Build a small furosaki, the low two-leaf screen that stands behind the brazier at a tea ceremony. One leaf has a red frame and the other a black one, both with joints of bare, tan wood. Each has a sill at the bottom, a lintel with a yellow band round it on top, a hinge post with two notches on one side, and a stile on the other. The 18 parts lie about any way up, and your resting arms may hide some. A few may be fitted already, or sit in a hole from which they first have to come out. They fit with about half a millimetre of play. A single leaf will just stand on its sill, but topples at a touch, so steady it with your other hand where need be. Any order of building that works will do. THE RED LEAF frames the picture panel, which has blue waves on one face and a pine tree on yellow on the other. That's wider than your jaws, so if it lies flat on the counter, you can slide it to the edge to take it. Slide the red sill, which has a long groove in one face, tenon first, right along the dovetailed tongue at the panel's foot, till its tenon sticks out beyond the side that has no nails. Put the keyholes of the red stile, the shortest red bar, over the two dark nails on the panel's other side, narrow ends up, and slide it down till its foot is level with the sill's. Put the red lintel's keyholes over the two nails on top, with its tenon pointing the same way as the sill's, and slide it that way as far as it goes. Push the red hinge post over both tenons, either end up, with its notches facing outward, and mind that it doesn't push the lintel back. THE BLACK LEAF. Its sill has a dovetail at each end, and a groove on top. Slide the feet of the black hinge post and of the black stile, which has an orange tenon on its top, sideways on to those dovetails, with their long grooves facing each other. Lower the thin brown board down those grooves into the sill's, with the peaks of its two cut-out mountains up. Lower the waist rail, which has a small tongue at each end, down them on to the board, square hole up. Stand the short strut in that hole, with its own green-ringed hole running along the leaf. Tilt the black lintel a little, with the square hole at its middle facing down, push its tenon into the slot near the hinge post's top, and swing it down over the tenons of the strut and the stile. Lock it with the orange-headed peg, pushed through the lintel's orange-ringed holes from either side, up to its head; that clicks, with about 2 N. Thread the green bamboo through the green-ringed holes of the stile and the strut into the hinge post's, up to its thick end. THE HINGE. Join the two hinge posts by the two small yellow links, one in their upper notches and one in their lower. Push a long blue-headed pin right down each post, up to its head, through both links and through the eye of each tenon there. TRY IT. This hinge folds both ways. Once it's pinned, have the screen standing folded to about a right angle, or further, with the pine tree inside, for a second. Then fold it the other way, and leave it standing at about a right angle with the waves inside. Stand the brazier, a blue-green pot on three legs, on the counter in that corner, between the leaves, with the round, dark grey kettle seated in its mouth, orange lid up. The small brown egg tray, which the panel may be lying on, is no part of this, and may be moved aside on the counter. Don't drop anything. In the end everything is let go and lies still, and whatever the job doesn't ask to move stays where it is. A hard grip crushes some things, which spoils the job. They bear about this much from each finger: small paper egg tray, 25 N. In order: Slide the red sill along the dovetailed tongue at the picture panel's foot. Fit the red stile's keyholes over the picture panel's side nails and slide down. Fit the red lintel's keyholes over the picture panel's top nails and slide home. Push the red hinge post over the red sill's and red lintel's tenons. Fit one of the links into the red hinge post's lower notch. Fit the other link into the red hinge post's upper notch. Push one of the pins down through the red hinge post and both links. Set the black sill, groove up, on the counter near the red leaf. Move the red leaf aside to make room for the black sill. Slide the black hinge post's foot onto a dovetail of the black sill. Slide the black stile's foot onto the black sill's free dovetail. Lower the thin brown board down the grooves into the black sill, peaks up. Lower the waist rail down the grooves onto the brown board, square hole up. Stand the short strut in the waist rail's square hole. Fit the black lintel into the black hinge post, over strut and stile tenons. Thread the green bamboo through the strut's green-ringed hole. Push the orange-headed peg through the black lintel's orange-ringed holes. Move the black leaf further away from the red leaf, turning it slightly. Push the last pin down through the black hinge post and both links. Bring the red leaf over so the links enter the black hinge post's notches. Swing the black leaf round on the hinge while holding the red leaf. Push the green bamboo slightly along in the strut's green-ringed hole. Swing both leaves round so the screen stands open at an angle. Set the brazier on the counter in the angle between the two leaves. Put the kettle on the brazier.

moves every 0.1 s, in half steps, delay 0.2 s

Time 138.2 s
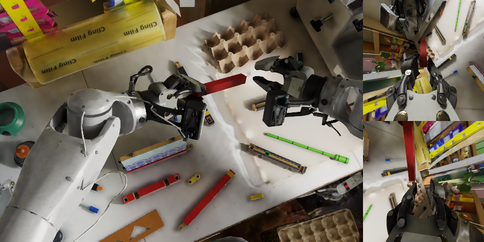C572 R544699346421535550506423563031e645697259 L514697333580545540488577437018e441644235

L487510477506514510490
L488510479508516510490
L488512479508518510490
L486514481508518510490
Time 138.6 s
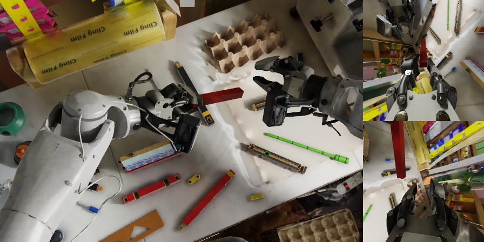C572 R544699346421535550506423563031e645697259 L512700328581549533476578443018e441643235

L490510488505512505490
L492510488505512507490
L490514481508516510490
L490518479510518510490
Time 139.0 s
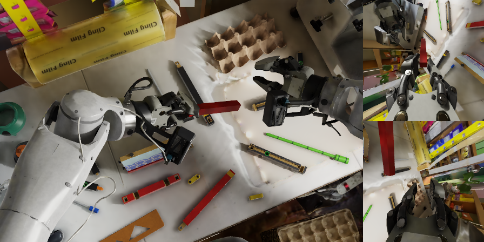C572 R544699346421535550506423563031e645697259 L510702324582552526467579449018e441643235

L492510488505512507490
L493510486505512507490
L491514484508518510490
L490518479508520512490
